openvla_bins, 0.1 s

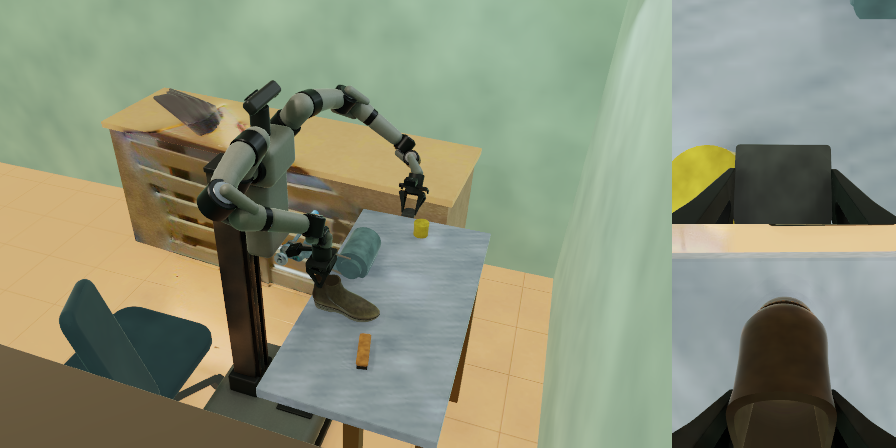R -42 169 1786, 0 83 56, 35 -52 78, 42. L 263 -47 2120, -21 97 -7, -94 -19 29, 45. Camera 1250, 0 -83 -56

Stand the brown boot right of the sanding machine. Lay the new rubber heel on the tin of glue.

128 128 128 128 128 128 209 137 131 126 128 128 128 95
